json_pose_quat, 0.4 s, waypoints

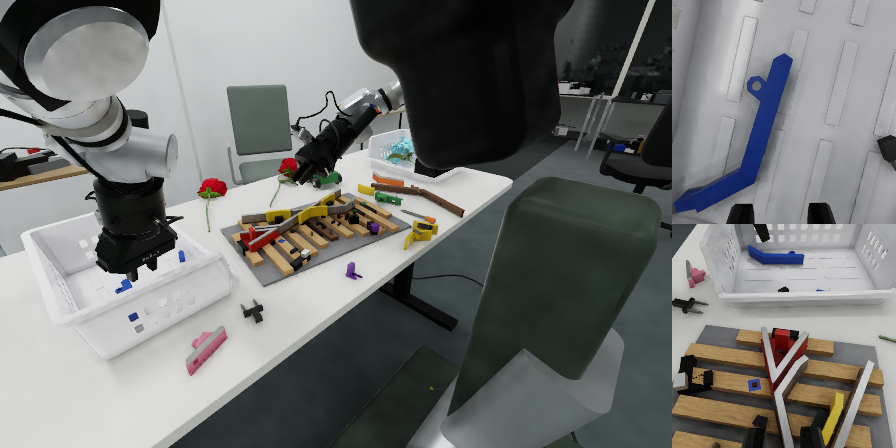R 338 21 153, 0 88 -48, 100 2 3, 20. L 290 434 99, 28 9 -96, 27 -96 -1, 30. Camera -295 509 447, 62 -62 -48, -70 -71 0
{"right": {"position": [0.338, 0.021, 0.153], "rotation": [0.355, -0.599, -0.619, -0.364], "gripper": 0.020}, "left": {"position": [0.290, 0.434, 0.099], "rotation": [0.026, -0.980, -0.135, -0.147], "gripper": 0.030}}

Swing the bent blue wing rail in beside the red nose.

{"right": {"position": [0.339, 0.021, 0.153], "rotation": [0.354, -0.599, -0.619, -0.364]}, "left": {"position": [0.296, 0.463, 0.074], "rotation": [0.002, -0.990, 0.014, -0.137], "gripper": 0.031}}
